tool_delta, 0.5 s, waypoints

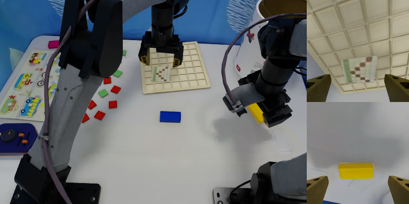R 266 495 309, 11 99 3, -32 1 95, 81. L 10 496 479, -2 100 -9, 99 1 -14, 73. Camera 539, -2 83 55, 100 3 0

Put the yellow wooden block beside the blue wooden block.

R499497523501499500501 L499502517500494499499
